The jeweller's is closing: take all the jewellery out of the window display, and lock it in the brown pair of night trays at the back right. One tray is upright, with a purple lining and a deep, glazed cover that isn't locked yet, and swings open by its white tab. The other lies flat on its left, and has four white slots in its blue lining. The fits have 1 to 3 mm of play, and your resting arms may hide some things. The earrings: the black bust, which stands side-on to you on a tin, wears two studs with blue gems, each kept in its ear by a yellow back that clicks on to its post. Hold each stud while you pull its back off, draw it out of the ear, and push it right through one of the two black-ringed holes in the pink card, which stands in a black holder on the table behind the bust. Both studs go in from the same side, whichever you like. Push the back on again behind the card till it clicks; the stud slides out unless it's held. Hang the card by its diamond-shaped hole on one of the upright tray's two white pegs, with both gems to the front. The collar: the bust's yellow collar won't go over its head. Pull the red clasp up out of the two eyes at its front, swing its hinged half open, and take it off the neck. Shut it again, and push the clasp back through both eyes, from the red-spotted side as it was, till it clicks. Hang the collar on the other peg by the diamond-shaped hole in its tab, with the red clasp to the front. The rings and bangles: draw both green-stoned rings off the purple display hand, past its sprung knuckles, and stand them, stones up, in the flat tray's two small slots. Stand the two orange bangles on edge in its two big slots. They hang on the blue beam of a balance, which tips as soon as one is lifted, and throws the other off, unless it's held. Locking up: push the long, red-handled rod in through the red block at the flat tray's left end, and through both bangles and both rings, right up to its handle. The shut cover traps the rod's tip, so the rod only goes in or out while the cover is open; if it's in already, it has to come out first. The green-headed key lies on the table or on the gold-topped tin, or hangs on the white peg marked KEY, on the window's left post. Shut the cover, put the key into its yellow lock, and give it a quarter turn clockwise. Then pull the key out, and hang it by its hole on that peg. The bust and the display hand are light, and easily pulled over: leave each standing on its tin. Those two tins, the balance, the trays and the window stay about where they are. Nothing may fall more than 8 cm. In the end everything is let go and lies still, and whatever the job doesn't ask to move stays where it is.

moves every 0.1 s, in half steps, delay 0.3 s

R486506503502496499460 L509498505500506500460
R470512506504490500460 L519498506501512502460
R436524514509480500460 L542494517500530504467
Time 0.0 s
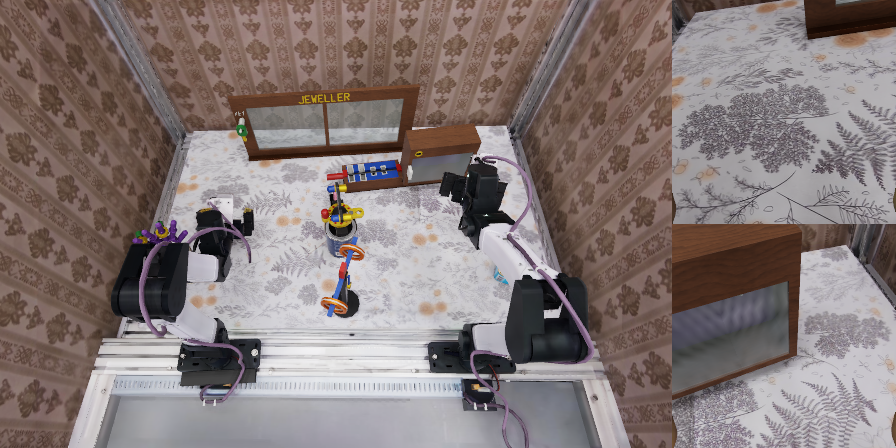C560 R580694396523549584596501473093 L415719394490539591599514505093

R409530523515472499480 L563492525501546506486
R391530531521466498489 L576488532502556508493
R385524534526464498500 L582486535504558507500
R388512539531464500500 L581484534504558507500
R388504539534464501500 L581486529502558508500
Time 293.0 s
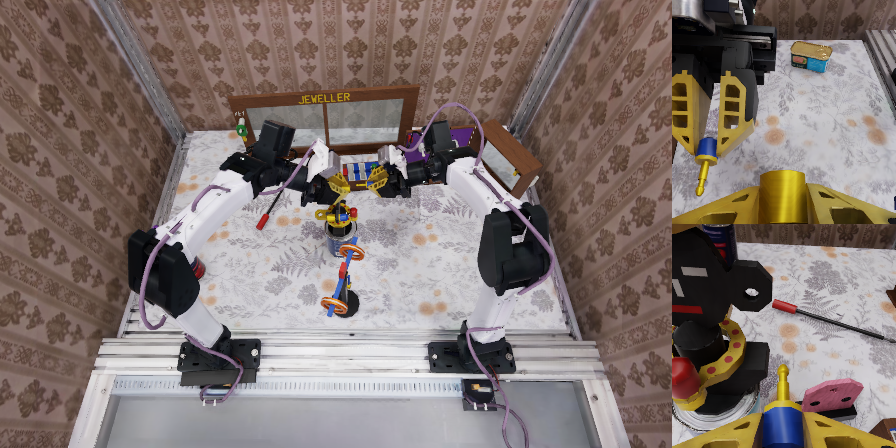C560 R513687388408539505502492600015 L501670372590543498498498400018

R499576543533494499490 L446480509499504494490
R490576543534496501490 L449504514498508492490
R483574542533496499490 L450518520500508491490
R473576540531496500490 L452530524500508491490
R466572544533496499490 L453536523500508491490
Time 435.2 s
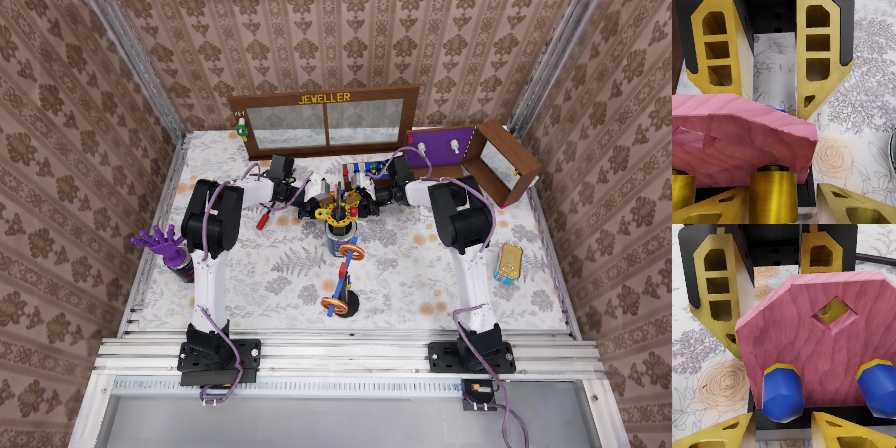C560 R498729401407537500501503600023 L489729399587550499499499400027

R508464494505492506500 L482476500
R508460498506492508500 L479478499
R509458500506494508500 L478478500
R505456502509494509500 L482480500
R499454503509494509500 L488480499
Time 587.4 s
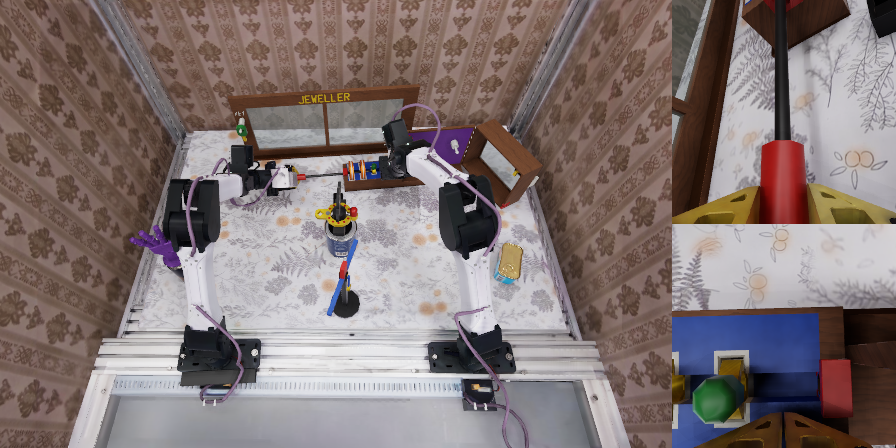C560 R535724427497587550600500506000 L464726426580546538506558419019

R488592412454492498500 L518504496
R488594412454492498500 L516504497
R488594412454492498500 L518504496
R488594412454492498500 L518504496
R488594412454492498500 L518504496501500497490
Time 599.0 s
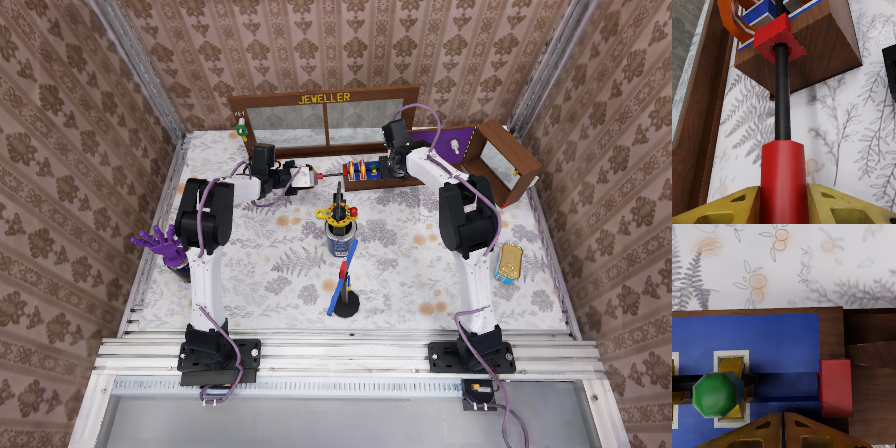C560 R535724427497587550600500506000 L477726426578548540507558419019

R488594412454492498500 L522512496
R488594412454492498500 L522512496
R488594412454492498500 L522512496
R488594412454492498500 L522512496
R488594412454492498500 L522512496
R488594412454492498500 L522512496
R488594412454492498500 L522512496
R488592412454492498500 L517510498
R488594412454492498500 L511506499500500500490
R488594412454492498500 L511506499
R488594412454492498500 L506502499
R488594412454492498500 L503500501
R488594412454492498500
R488594412454492498500
R488594412454492498500
R488594412454492498500
R488594412454492498500
R488594412454492498500
R488594412454492498500
R488594412454492498500
R488594412454492498500
R488594412454492498500 L505502497499502498490
R488594412454492498500 L508504494
R488594412454492498500 L509508491497504499490
R488594412454492498500 L512514488496504500490
R488594412454492498500 L512516488495504498490
R488594412454492498500 L514516488496502495490
R488594412454492498500 L516514488495502498490
R488594412454492498500 L518512487495502503490
R488594412454492498500 L519510489495502504490
R488594412454492498500 L521508488495502507490
R488594412454492498500 L522510489495502504490
R488594412454492498500 L520512490496502500490
R488594412454492498500 L522514491496502497490
R488594412454492498500 L523516493497504495490
R488594412454492498500 L525514492496504497490
R488594412454492498500 L525512492497504499490
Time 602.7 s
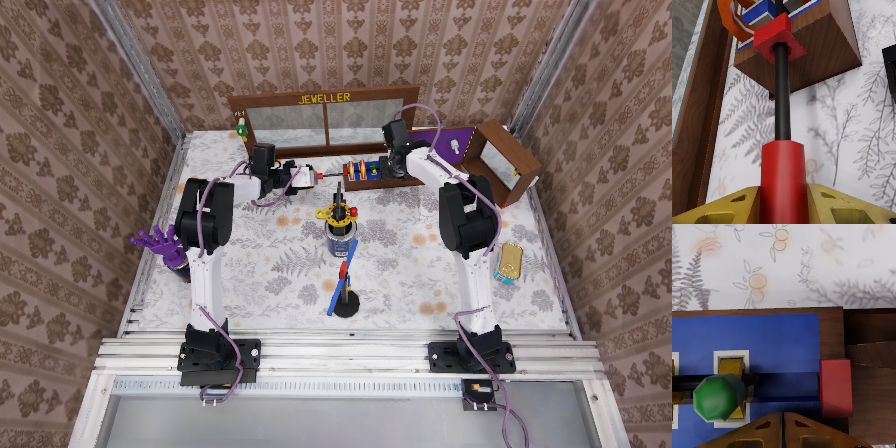C560 R535724427497587550600500506000 L477726426578549540507557418019

R488594412454492498500 L527510491496506502490
R488594412454492498500 L527508491496506506490
R488594412454492498500 L527508491497506504490
R488594412454492498500 L527510491498504501490
R488594412454492498500 L527512491
R488594412454492498500 L526512489
R488594412454492498500 L526512489
R488594412454492498500 L526512489
R488594412454492498500 L526512489
R488594412454492498500 L527512491
R488594412454492498500 L526512489
R488594412454492498500 L526512489
R488594412454492498500 L526512489
R488594412454492498500 L526512489
R488594412454492498500 L521510492
R488594412454492498500 L517508494499502498490
R488594412454492498500 L512506497
R488594412454492498500 L508502498
R488594412454492498500 L504498498
R488594412454492498500
R488594412454492498500 L504498498
R488594412454492498500 L504498498
R488594412454492498500 L504500498
R488594412454492498500 L504498498
R488594412454492498500 L504498498
R488594412454492498500 L504498498
R488594412454492498500 L504498498
R488594412454492498500 L504498498
R488594412454492498500 L504498498
R488594412454492498500 L504498498
R488594412454492498500 L504498498
R488594412454492498500 L507502496
R488594412454492498500 L511504495
R488594412454492498500 L512510492497502499490
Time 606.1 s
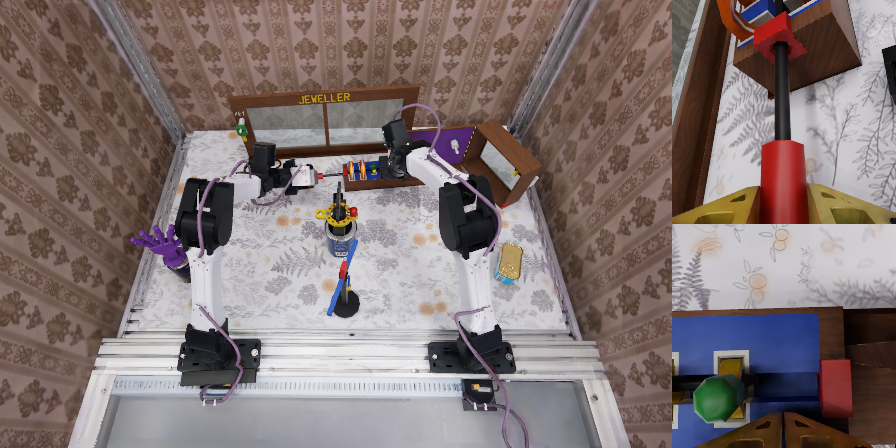C560 R535724427497587550600500506000 L477726426577550540507556417019

R488594412454492498500 L513514489
R488594412454492498500 L515516490496502497490
R488594412454492498500 L517516489497502495490
R488594412454492498500 L520514490497502499490
R488594412454492498500 L520512490496500502490
R488594412454492498500 L522510489497502504490
R488594412454492498500 L524508490496502506490
R488594412454492498500 L522510491497502504490
R488594412454492498500 L523512493498502501490
R488594412454492498500 L524514495501502497490
R488594412454492498500 L526516494501504493490
R488594412454492498500 L526514494501504497490
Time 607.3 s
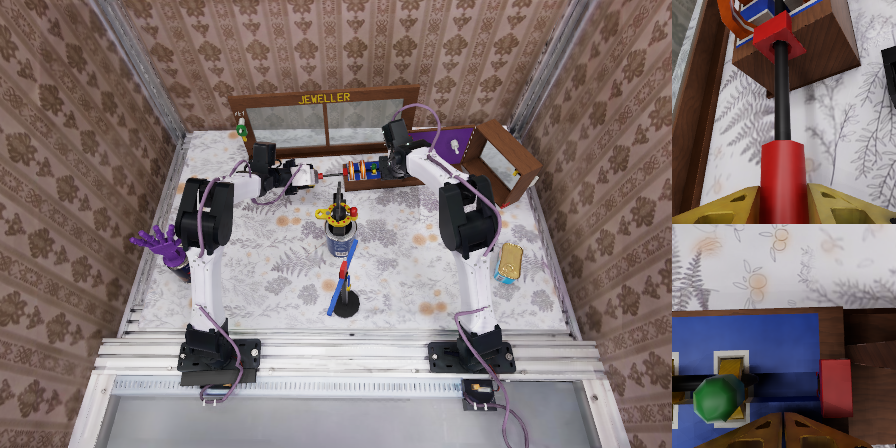C560 R535724427497587550600500506000 L477726426577551539507554416019

R488594412454492498500 L529512495
R488594412454492498500 L525510492499506503490
R489594414454492498500 L516508492499506507490
R489594414454492498500 L509510491500506504490
R489594414456492497500 L506512490501504502490
R489594414456490497500 L506512490
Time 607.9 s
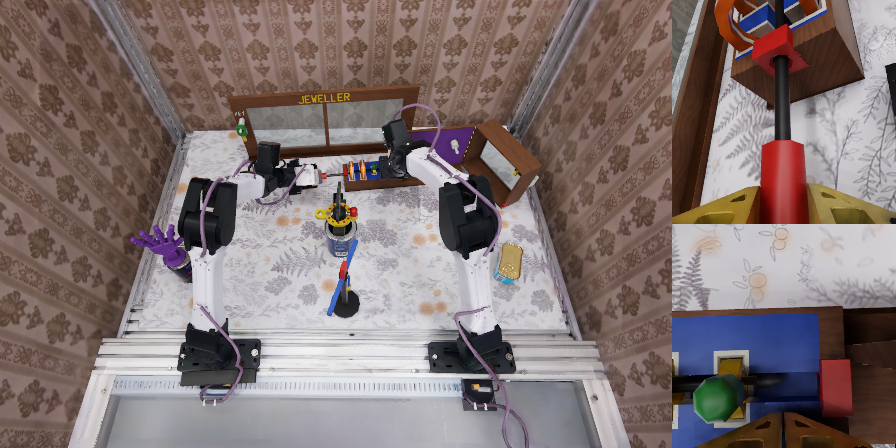C560 R535724427497587549600500506000 L480726426577551539507554416019

R489594414456492497500 L506512490502504499490
R489594414456492497500 L506514490
R489594414456492497500 L506512490
R489594414456492497500 L506512490
R489594414456492497500 L506514490
R489594414456492497500 L506512490
R489594414456492497500 L506512490
R489594414456492497500 L506514490
R489594414456492497500 L506514490
R489594414456490497500 L506514490
R489594414456492497500 L506514490
R489594414456492497500 L506512490
R489594414456492497500 L511512490
R489594414456492497500 L513512489
R489594414456492497500 L515512490
R489594414456492497500 L520510490502504499490
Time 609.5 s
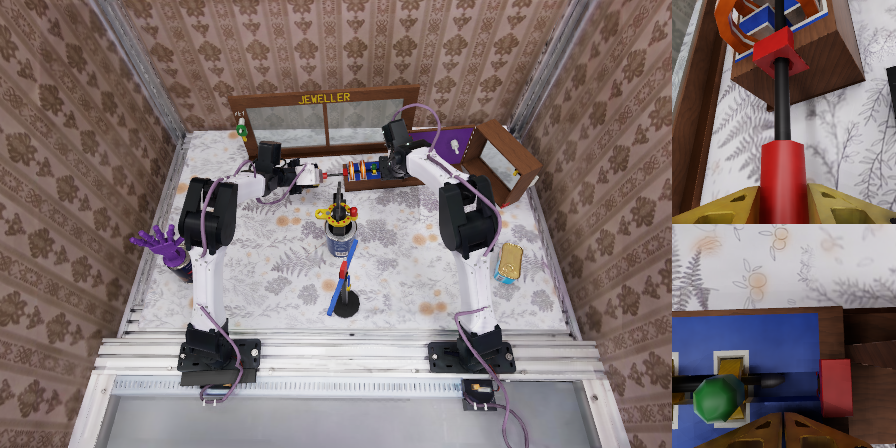C560 R535724427497587549600500506000 L481726426577551539506554416019

R489594414456492497500 L520510490
R489594414456492497500 L522508491501504497490
R487594415456492497500 L522508491
R489594414456492497500 L522508491503504496490
R489594414456492497500 L523506493
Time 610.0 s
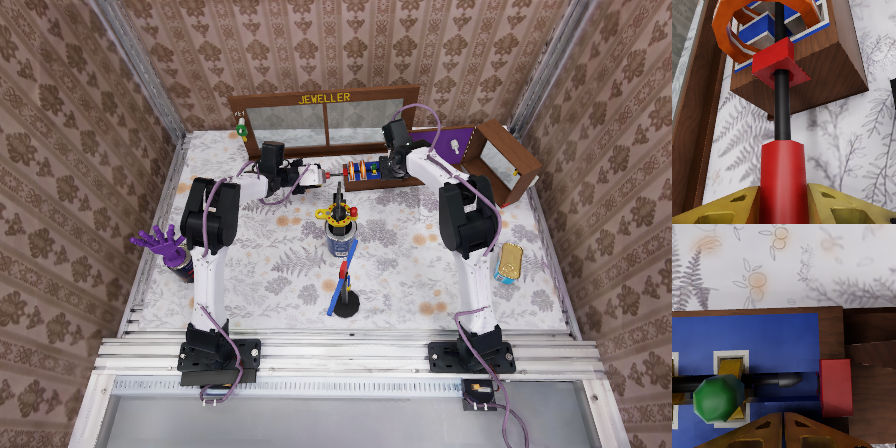C560 R535724427497587549600500506000 L483726427577550539506555417019

R489594414456492497500 L523504493
R487594415456492497500 L523504493
R487594415456492497500 L528504493503504496490
R487594415456492497500 L533502495503504496490
R489594414456492497500 L537502493505504496490
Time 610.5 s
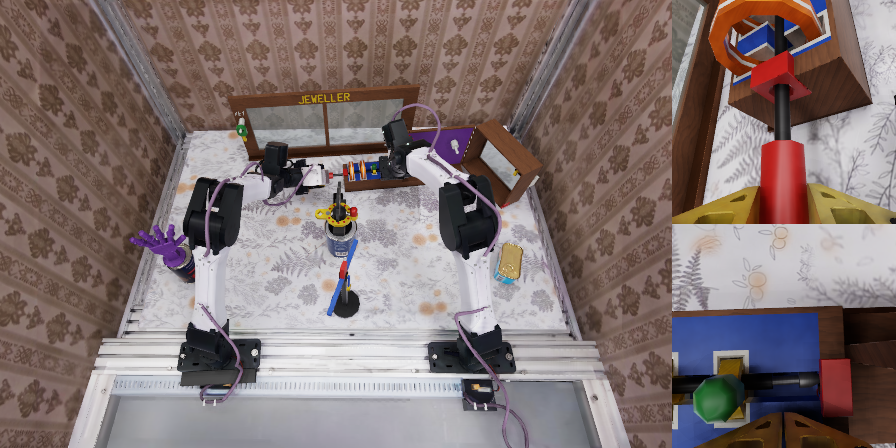C560 R535724427497587549600500506000 L485726427577549540507556417019

R487594415456490497500 L500500500500500500490
R487594415456490497500 L500500500
R488594417456492497500 L496500500
R488594417456490497500 L496500500
R488592417456490497500 L497500499
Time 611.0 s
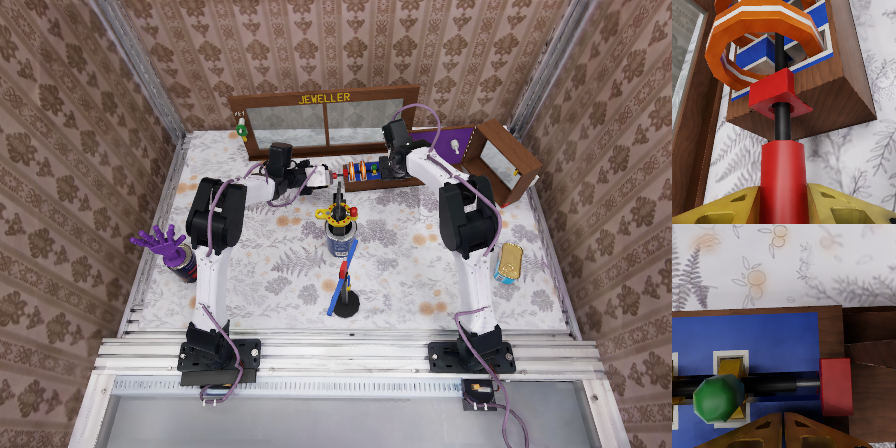C560 R535724427497587549600500506000 L488726427578549540507557418019

R488592417456490497500 L499500498
R488594417456492497500 L506500499500500500490
R488594417456492497500 L511498499
R488594417456490497500 L513498498502502499490
R488594417456490497500 L518498500
R488594417456492497500 L524498499
R488594417456492497500 L526498498
R488592417456490497500 L530496498504502498490
R488594417456490497500 L529496499
R486594418457492499500 L526496498
R486594418457492499500 L526494498505504496490
R486594418457492499500 L500500500500500500490
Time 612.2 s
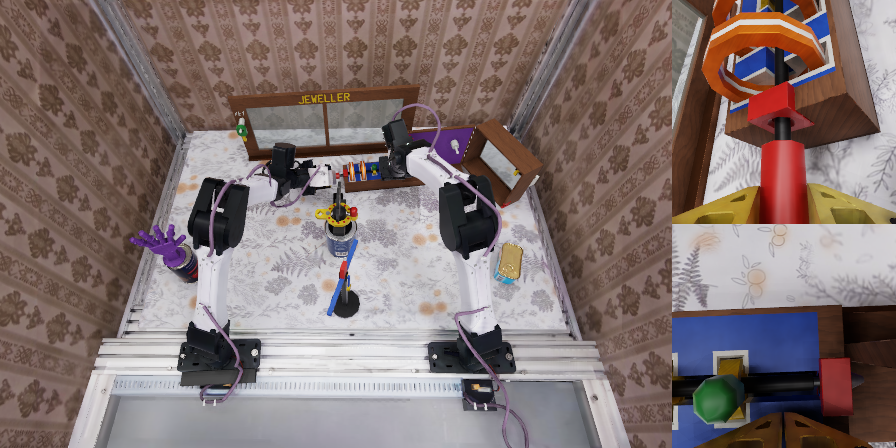C560 R535724427497587549600499506000 L490726426577549541507557418019

R486594418457490499500
R486594418457490499500 L499500498
R486594418457490499500
R486592418457492499500 L502498499
R486594418457492499500 L505498497502502499490
R486594418457490499500 L505496497
R486592418457492499500 L505498497
R486592418457492499500 L505498497
R486594418457490499500 L505496497
R486594418457490499500 L505496497
R486592418457490499500 L505498497
R486592418457492499500 L505498497
R486594418457492499500 L505496497
R486594418457492499500 L499500498500502500490
R486594418457492499500 L496504500498500501490
R486594418457490499500 L491508500
R486592418457490499500 L485514501497498499490
R486594418457492499500 L487514500496496497490
R486594418457492499500 L487516500497496495490
R486594418457490499500 L490514498496496500490
R486594418457492499500 L494510496497496508490
R486594418457492499500 L494510496497496513490
R486592418457492499500 L492508497496496515490
R486594418457492499500 L490510498495494509490
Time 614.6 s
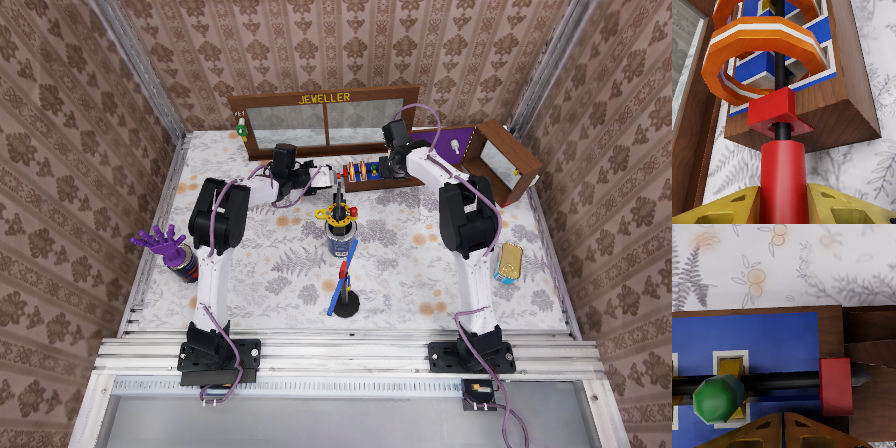C560 R535724427498587549600499506000 L490727426577548541508557418019

R486594418457492499500 L487512500497494504490
R486594418457492499500 L488514499499494498490
R486594418457490499500 L488516499499494494490
R486594418457492499500 L492514497497494499490
R486594418457492499500 L494510496495496507490
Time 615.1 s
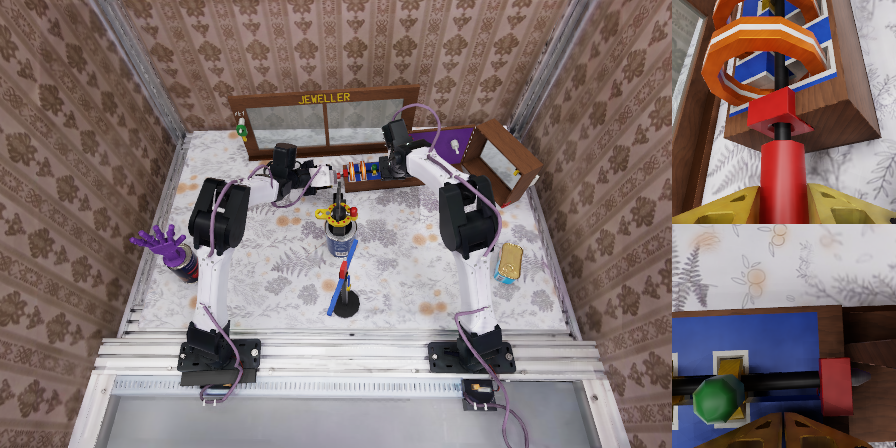C560 R535724427498587549600499506000 L490727426577548541508557418019

R486594418457490499500 L494508496494496514490
R486594418457492499500 L494506496492496520490
R486594418457492499500 L490510498493496512490
R486594418457490499500 L487512500497496504490
R486594418457490499500 L488514499499498498490
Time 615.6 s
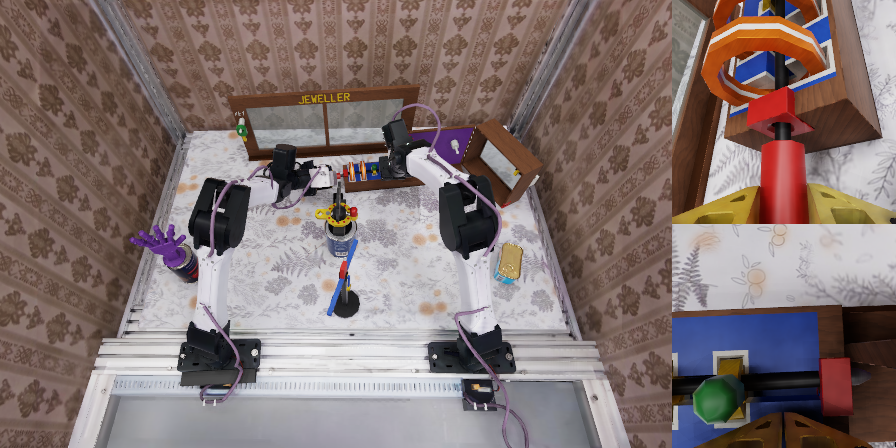C560 R535724427498587549600499506000 L490727426577548541508557418019

R486592418457490499500 L488516499500498491490
R486592418457492499500 L492514497501500497490
R486594418457492499500 L495512498500500504490
R486594418457490499500 L495508498496500511490
R486594418457490499500 L495506498495502518490
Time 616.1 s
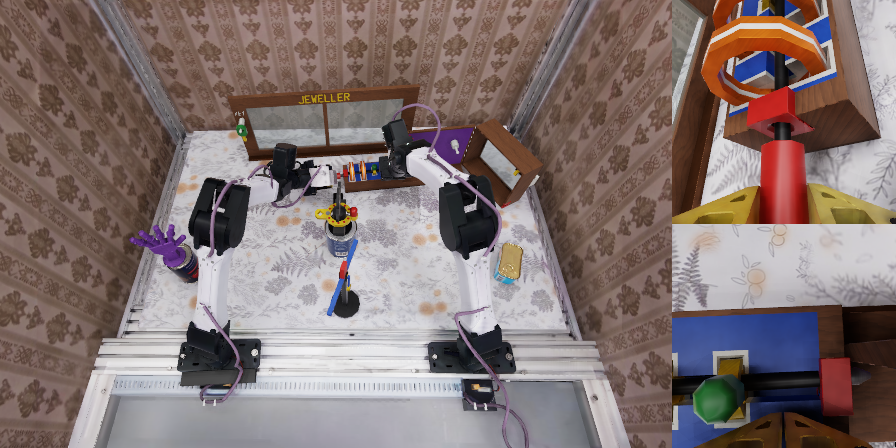C560 R535724427498587549600499506000 L490727426577548542509557418019

R486594418457490499500 L491508500497502513490
R486592418457490499500 L487512500498500505490
R486594418457492499500 L487514502501500497490
R486594418457492499500 L489518501501502493490
R486592418457490499500 L491516500502502495490
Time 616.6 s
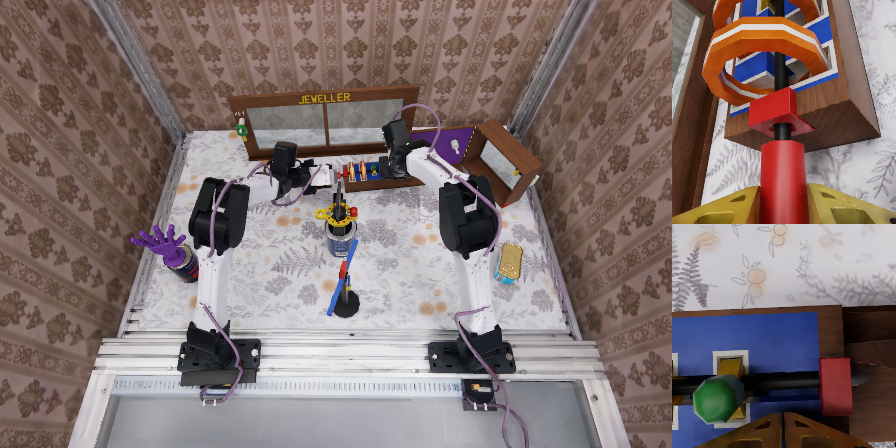C560 R535724427498587549600499506000 L490726426577550540507556417019

R486594418457490499500 L493514499500502500490
R486594418457492499500 L494508496499504507490
R486594418457492499500 L494506496500504513490
R486592418457490499500 L494508496499502512490
R486594418457490499500 L493510495499500507490
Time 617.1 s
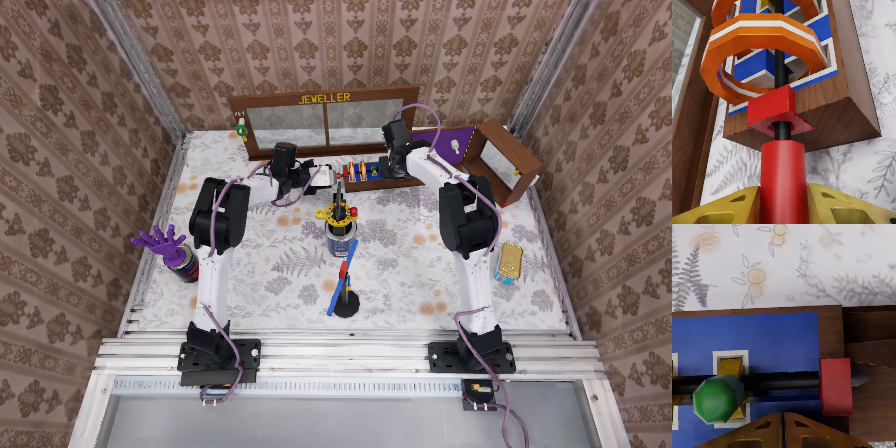C560 R535724427498587549600499506000 L490727427577549540508556418019

R486594418457492499500 L493512495500498504490
R486592418457490499500 L493512495499496503490
R486594418457490499500 L493512495
R486594418457492499500 L493512495
R486594418457492499500 L493512495
R486594418457490499500 L493512495
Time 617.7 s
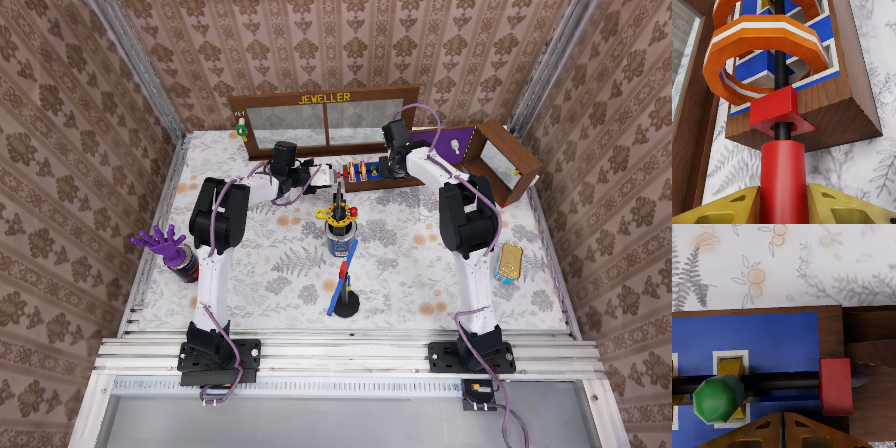C560 R535724427498587549600499506000 L490727427577549540507556417019

R486594418457490499500 L494510496
R486594418457492499500 L494510496
R486592418457492499500 L494510496
R486594418457490499500 L494510496
R486594418457490499500 L494510496
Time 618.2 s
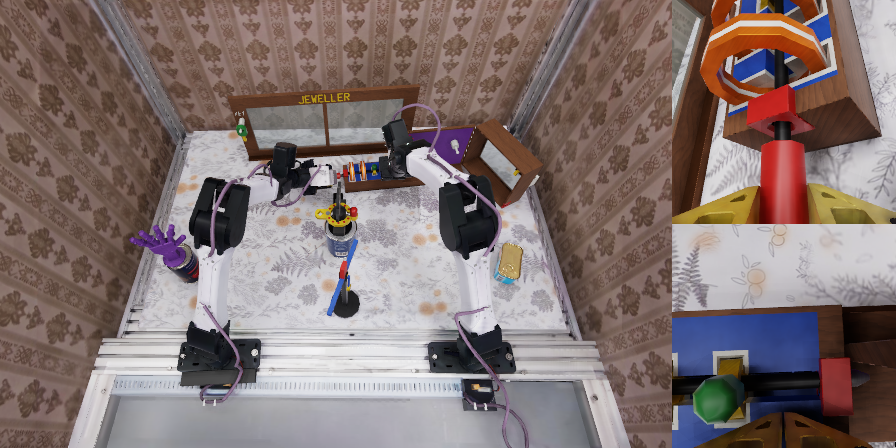C560 R535724427498587549600499506000 L490727427577549540507556418019

R486594418457490499500 L494510496
R486592418457492499500 L490508498
R486592418457492499500 L487504502502496504490
R486594418457490499500 L485500505503496501490
R486594418457490499500 L485496510506496499490
R486594418457492499500 L485496510505496497490
R486594418457492499500 L485498510504498494490
R486592418457490499500 L488496508503498501490
R486594418457490499500 L494492505502500508490
R486592418457490499500 L492492506501500511490
R486592418457492499500 L493490508501500515490
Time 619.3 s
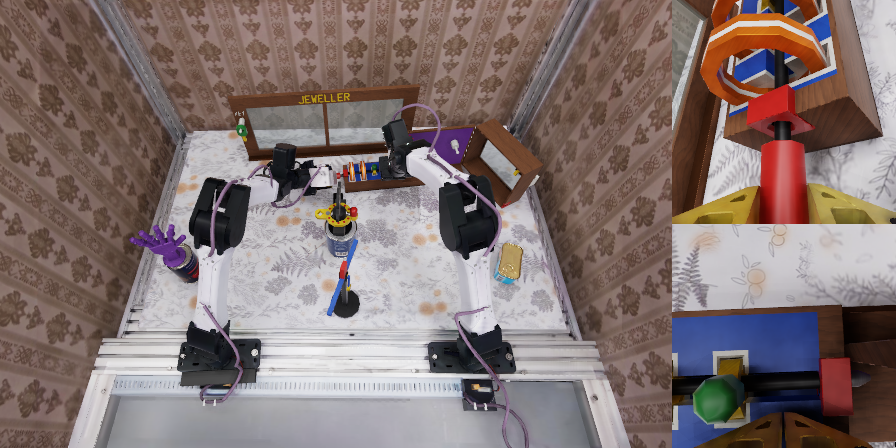C560 R535724427498587549600499506000 L490727427578548541508558419019

R486594418457492499500 L490494507500500509490
R486592418457490499500 L487498509503500501490
R486594418457490499500 L487500509504500494490
R486594418457492499500 L485502510504498489490
R486594418457492499500 L487500509503500496490
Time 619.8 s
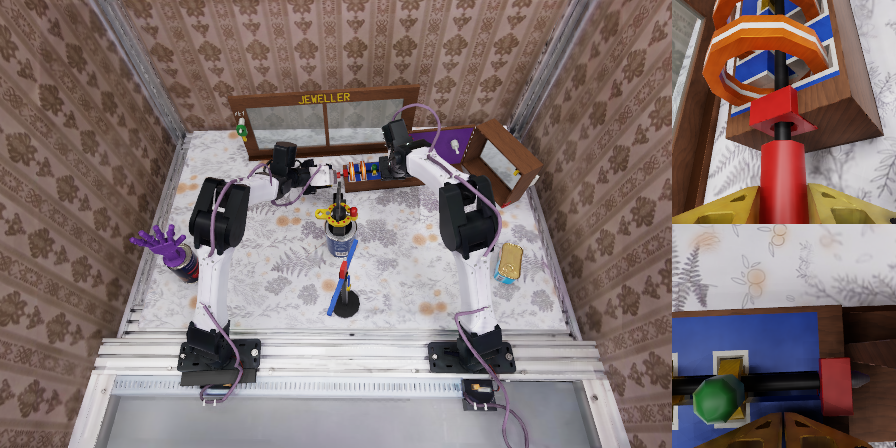C560 R535724427498587549600499506000 L491726427578549540506557418019

R486594418457490499500 L490496507502500504490
R486594418457490499500 L490494507501500511490
R486594418457490499500 L490492507502498517490
R486594418457492499500 L487494509500496509490
R486592418457492499500 L480498510501496502490
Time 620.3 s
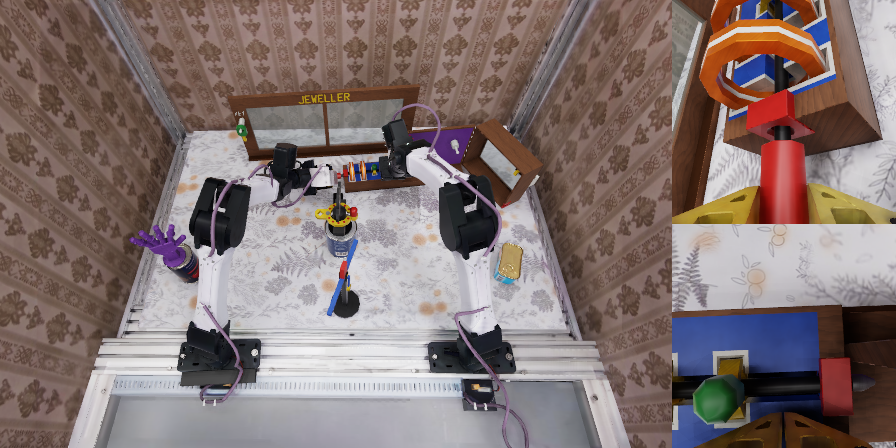C560 R535724427498587549600499506000 L491727426578548540507558419019

R486594418457490499500 L479502508502496495490
R486594418457490499500 L479504508503496487490
R486594418457492499500 L483500506502496495490
R486594418457492499500 L487496506501496502490
R486594418457490499500 L487494506497496508490
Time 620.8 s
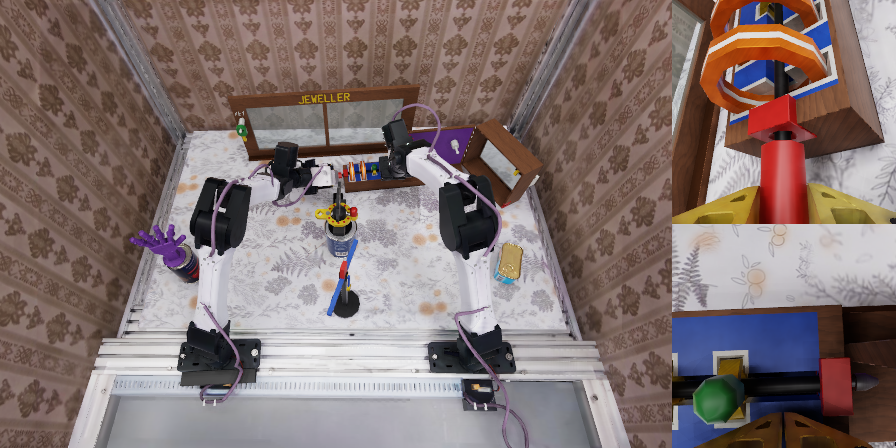C560 R535724427498587549600499506000 L492727426578548541507558419019

R486594418457490499500 L486492507496494515490
R486594418457492499500 L482494509496494511490
R486592418457492499500 L478496509498492505490
R486594418457490499500 L475500508498492496490
R486592418457490499500 L475502508500492491490
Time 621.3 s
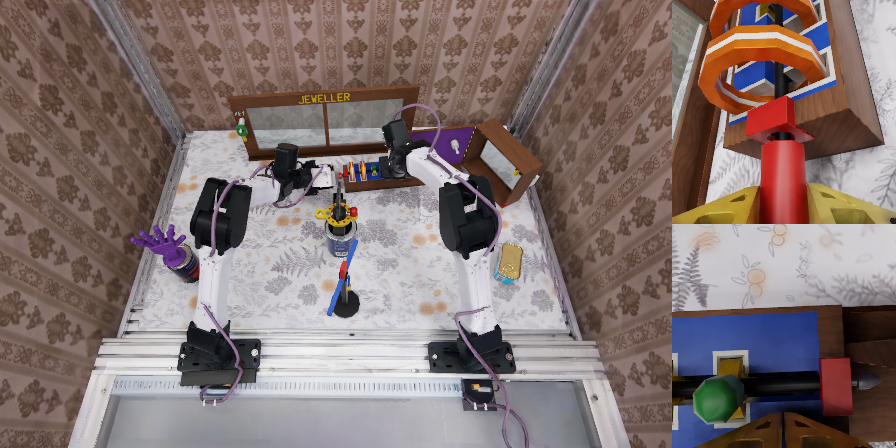C560 R535724427498587549600499506000 L492726426577548541507559419019

R486594418457490499500 L478500506500492496490
R486594418457492499500 L482498504497492499490
R486594418457490499500 L480494505495492507490
R487594419457492499500 L480494505494492514490
R486592418457492499500 L478494506495492512490
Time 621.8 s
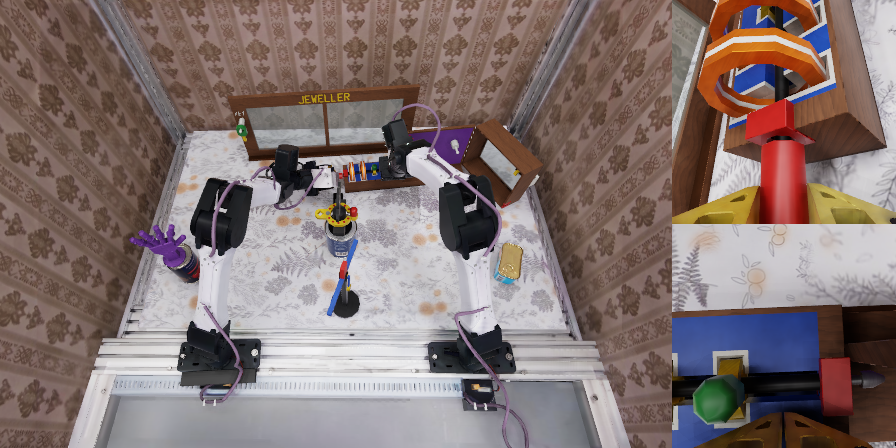C560 R535724427498587549600499506000 L492727426578546543508560420019

R486592418457490499500 L474494511495494509490
R486594418457490499500 L471496510495494504490
R486594418457490499500 L473498509496496502490
R487592419457492499500 L473498509496496502490
R486594418457492499500 L473496509496496502490
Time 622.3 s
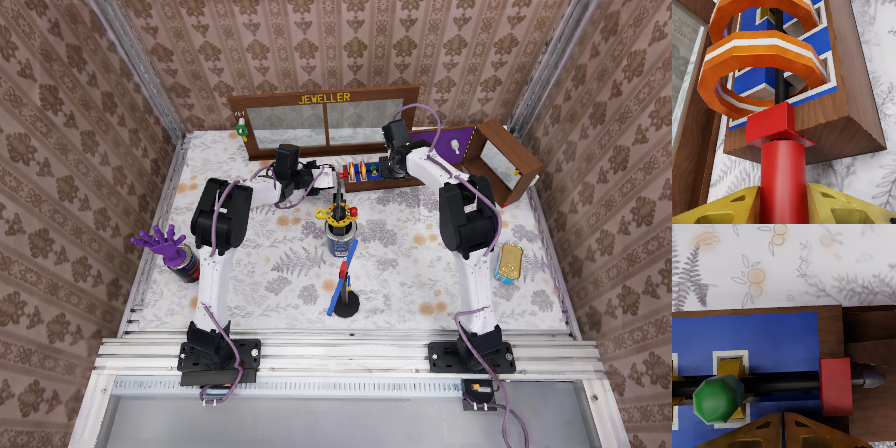C560 R535724427498587549600499506000 L492727426577547542507559420019

R486594418457490499500 L473496509497496504490
R486594418457490499500 L473496509496496502490
R487594419457492499500 L473496509496496502490
R487592419457492499500 L473496509497496504490
R486592418457490499500 L473496509497496504490
R486592418457490499500 L473496509496496502490
R486592418457490499500 L473496509496496502490
R487594419457492499500 L473496509497496504490
R487594419457492499500 L473496509497496504490
R486594418457490499500 L473496509496496502490
R486594418457490499500 L473496509497496504490
R486594418457492499500 L473496509497496504490
R486594418457492499500 L473496509497496504490
R486594418457490499500 L473496509496496502490
R486594418457490499500 L473496509496496502490
R486594418457492499500 L478498506
R486594418457492499500 L478496506
R486594418457490499500 L478496506
R486592418457490499500 L478496506
R486594418457492499500 L478496506
R487594419457492499500 L478496506
R487592419457492499500 L481496507
R487592419457490499500 L485496505
R486594418457490499500 L489496505
R486594418457490499500 L492496506
R486592418457492499500 L492496506
R486594418457490499500 L497494504
R486592418457490499500 L503494501
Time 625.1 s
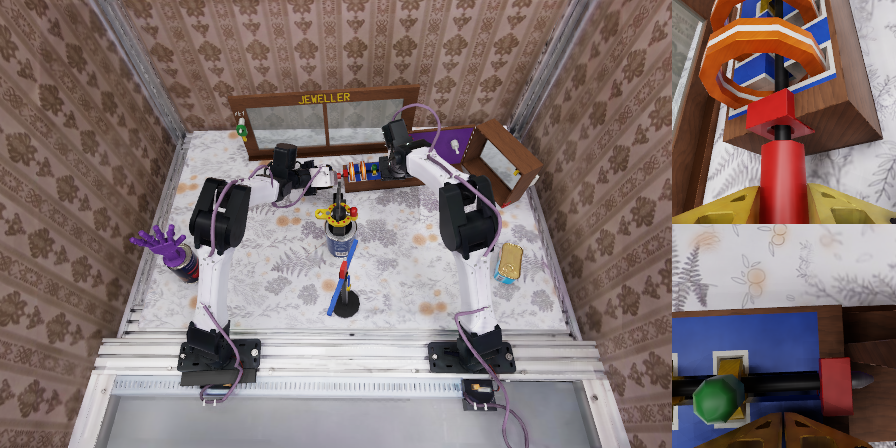C560 R535724427498587549600499506000 L491727426578548541507558419019

R486594418457492499500 L503494501502498504490
R486594418457492499500 L507494501503500501490
R486592418457490499500 L509494500
R486594418457492499500 L513492500
R486594418457490499500 L519492497504502498490
R486592418457490499500 L523492497
R486594418457490499500 L527490496
R487592419457492499500 L529490495505502497490
R486594418457490499500 L529492495505504496490
R486594418457490499500 L529492495505504497490
R486594418457490499500 L529492495505504497490
R486594418457490499500 L529492495505504497490
R486594418457492499500 L529492495505504497490
R486592418457490499500 L529492495505504497490
R486594418457490499500 L529492495505504497490
R486592418457490499500 L527492496505504496490
R487592419457492499500 L522492496
R487594419457490499500 L518494496503504496490
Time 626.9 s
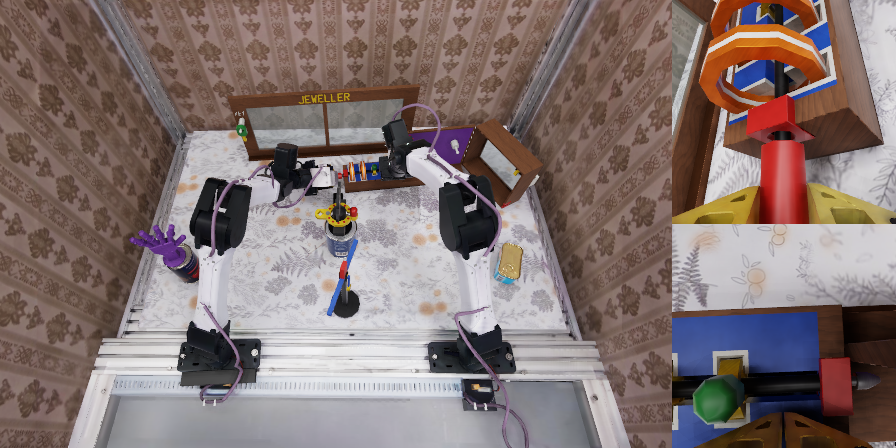C560 R535724427498587549600499506000 L492727426578547541507558419019

R487594419457490499500 L500500500500500500490
R487594419457492499500
R487592419457492499500
R487592419457490499500
R487592419457490499500 L504500498
R486594418457490499500 L504498498
R486594418457490499500 L508498498502502499490
R487594419457492499500 L513496498
R487594419457490499500 L517494498502504499490
R487592419457490499500 L521494497503506496490
R487594419457490499500 L522494496503506496490
R486594418457492499500 L523492497503506496490
R487592419457490499500 L523492497503506496490
R487592419457492499500 L523492497503506496490
R487594419457492499500 L523492497503506496490
R487592419457490499500 L521492497503506496490
R487592419457490499500 L519492497503506496490
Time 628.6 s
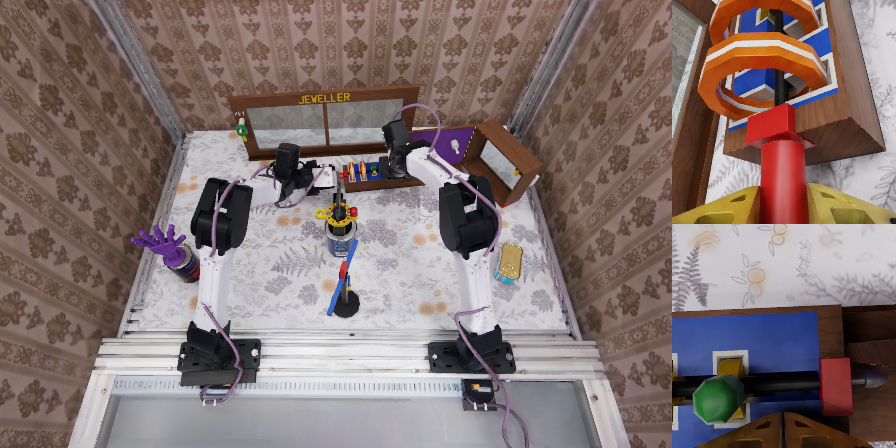C560 R535724426498587549600499506000 L493726426577548541507558419019

R487594419457490499500 L500500500500500500490
R487592419457492499500
R487592419457490499500
R487592419457490499500
R487586424462492499500 L502500499500500500523
R488580430463492498500 L500500500500500500523
R491564442472492498500 L500500500500500500518
R494548456479494499500 L481506511499494503500
R496532469488494499500 L466510521500488504500
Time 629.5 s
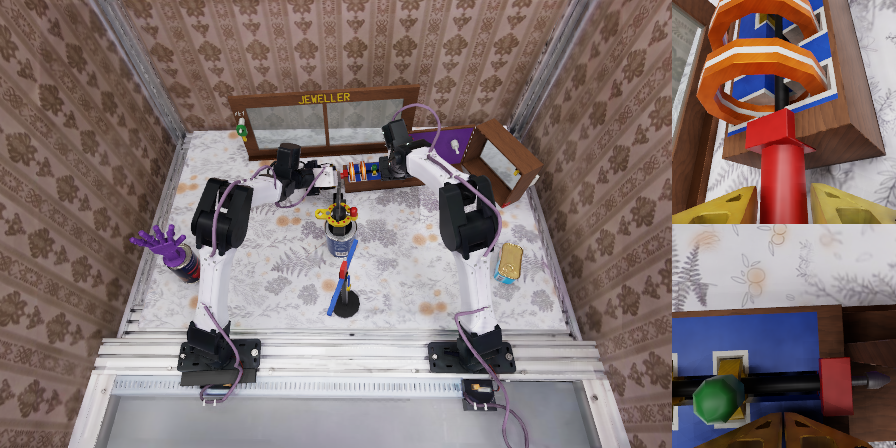C560 R535724426498587549600499506000 L494726425578547540506558419031

R497514481495494498500 L464510522500488504500
R497498490502494499500 L464510522500488504500
R498482496506496499500 L464510522500488504500
R498482496506496499500 L464510522500488504500
R497470490504494498500 L464510522500488504500
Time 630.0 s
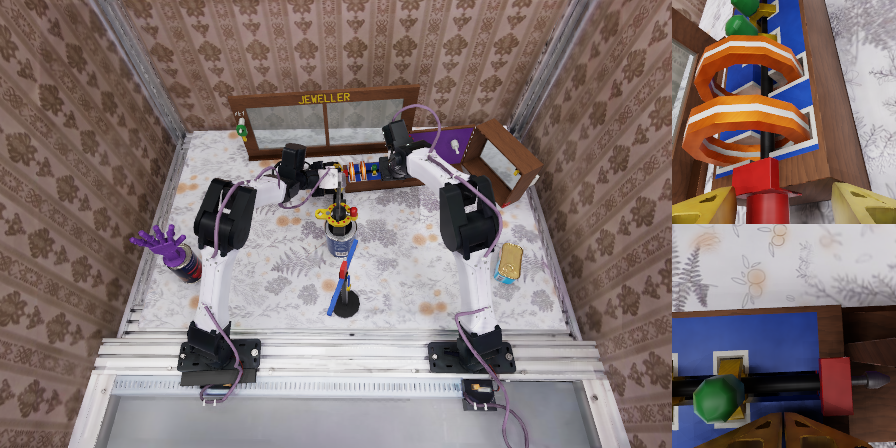C560 R535724426497587549600500506000 L498725423581546537504558419040

R495460485504494498500 L470510517500490504500
R493452481504494498500 L470510517500490504500
R494446478504494498500 L476510514500490504500
R492440479504494498500 L482510509500492504500
R491438482506494499500 L484510508500492504500
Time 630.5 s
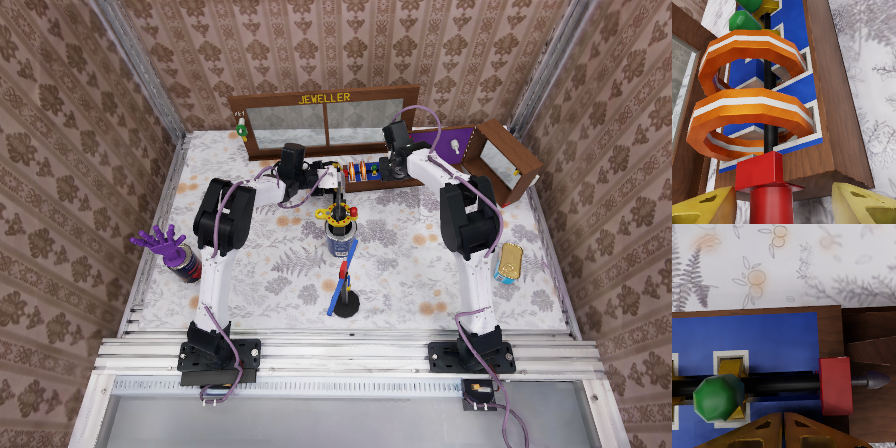C560 R535724426497587550600500506000 L497725424580546538505558419040

R493436486507494501500 L484512508498492505500
R494434487509496500500 L484512508498492505500
R494434487509496500500 L484512508498492505500
R494438487509496500500 L484512508498492505500
R495444489507496501500 L484512508498492505500
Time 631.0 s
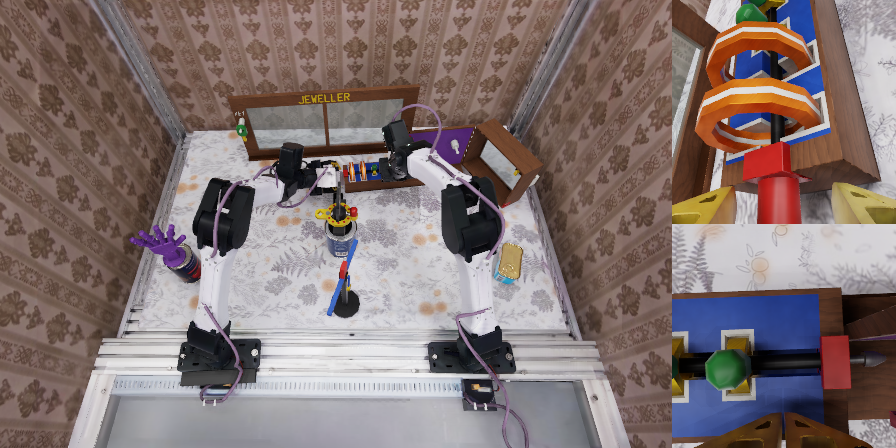C560 R535722424497587548600499507000 L496725425580546538505559419040

R494450492507496501500 L484512508498492505500
R494452492506496499500 L485512505497494504500
R495452494507496501500 L487510504497496504500
R493452495509496500500 L489510501
R494450496509496500500 L495510498
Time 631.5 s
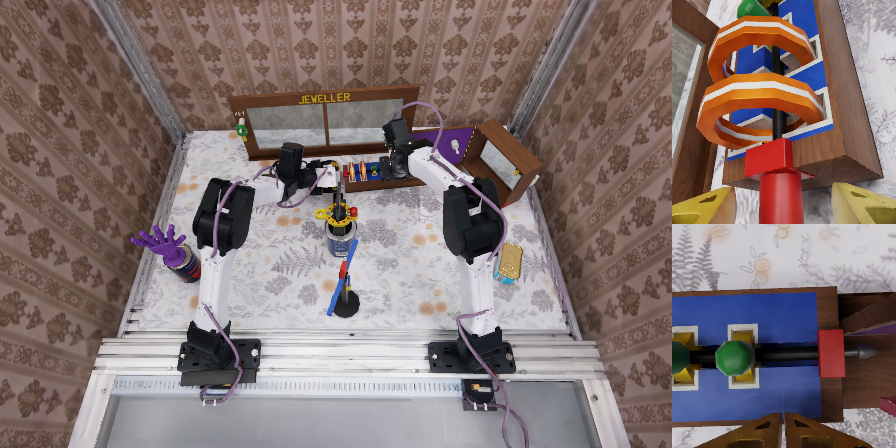C560 R535720423497588548600499507000 L496725426579546540506559420040

R494450496509496500500 L496510497
R494450496509496500500 L496510497
R492450497509496500500 L496510497
R494450496509496500500 L496508497
R495454498509496500500 L496508497
R496462500507496501500 L496508497
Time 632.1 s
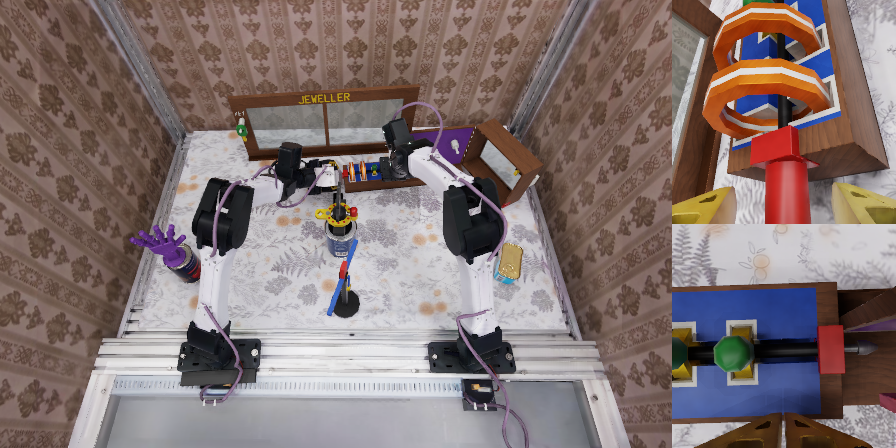C560 R535720422497588548600499507000 L495725426579547541506559420040

R497466499507498501500 L496508497
R497468499507498501500 L496508497
R497468499507498501500 L496508497
R497468499507496501500 L498508496
R497468499507498501500 L499506498
R497468499507498501500 L499504498
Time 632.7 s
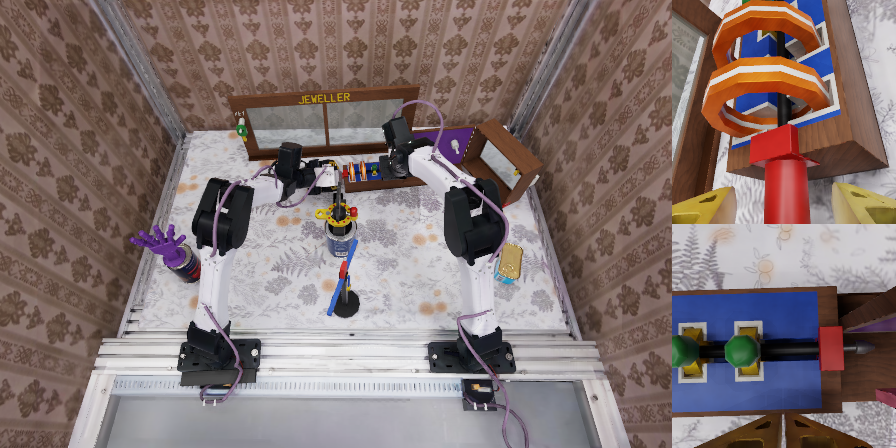C560 R534718422497587549600499507000 L494725426578547541506559419040

R497468499506496499500 L501504497
R497468499506498499500
R497468499507498501500
R497468499507498501500
R496468500507496501500
R496468500507498501500
R496468500507498501500
R499466494508492503540 L492496497500500500492
R503462487511488504540 L482490495500498500492
R502452472516476510529 L467478487
R495440467524464517505 L455460477
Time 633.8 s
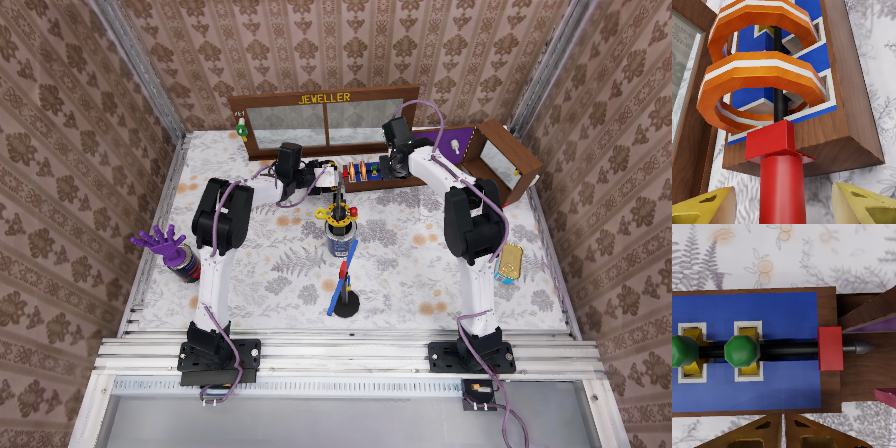C560 R534718422497587549600499508007 L494726426578548540506558419038

R490430465528454522500 L455438473501500497500
R485424469533450526500 L459422471500502496500
R480426472536448527500 L473430467490504489500
R475430468535444525500 L481448462480504486500
R469432464533442526500 L490468456465502479500
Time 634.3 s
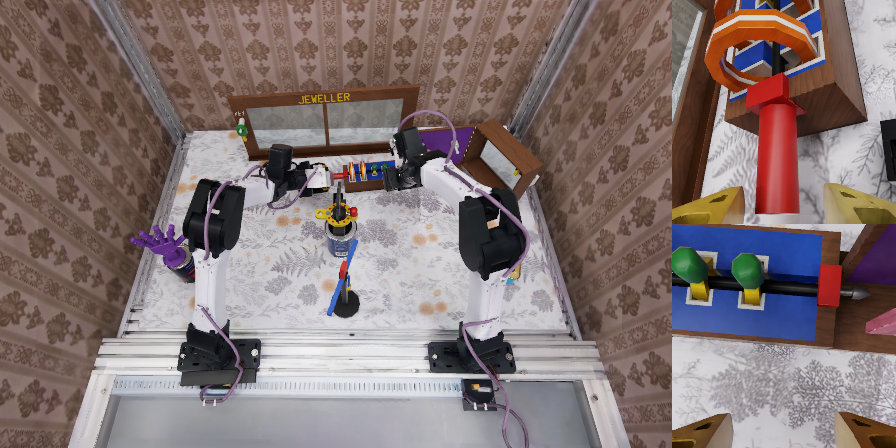C560 R537715412488586550598501521043 L486724424576550542509556418033

R466428463535442525500 L497476453455500476500
R460430459536442527500 L498474450448498472500
R458430456534442528500 L499468452447498470500
R452430452534442528500 L499460453448496467500
R448430450534440528500 L500458455448496467500
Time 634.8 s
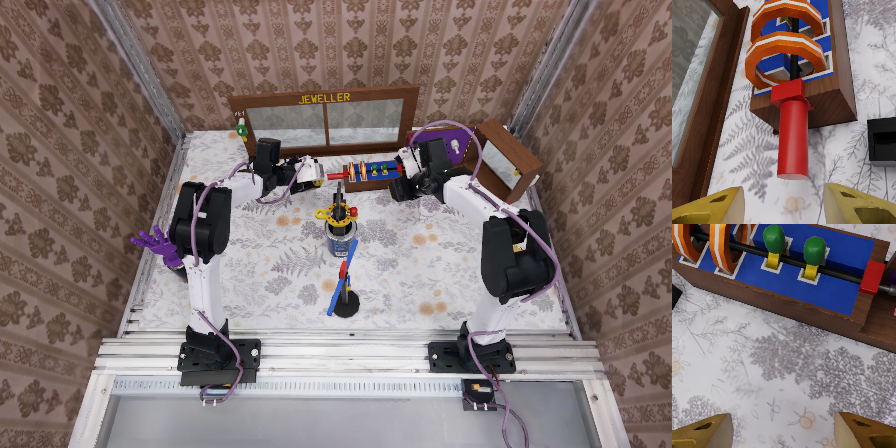C560 R537709402464577552588509547043 L482717421578550538515545412033

R439430443534440528500 L500456455447496468500
R434430439534438528500 L501456453446496467500
R431430436534440528500 L499456452443496466500
R427432433534440528500 L499454452443496466500
R424432432534440528500 L499454447443496466500
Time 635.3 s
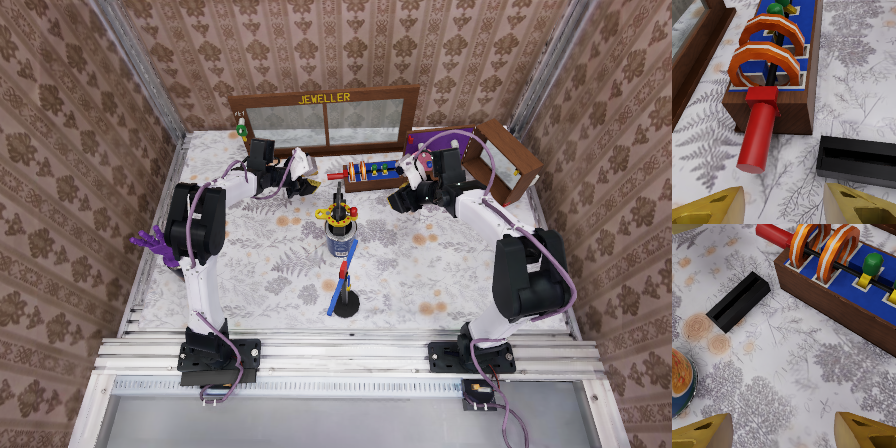C560 R530703391440565546568513572043 L480715416583548529525514404033

R420434428532440529500 L499458445443496466500
R424434426532440529500 L500460446444496467500
R427434424531442527500 L499458449447496468500
R442440437528450524500 L499456452449496469500
R454446447524458522500 L497456453451496468500
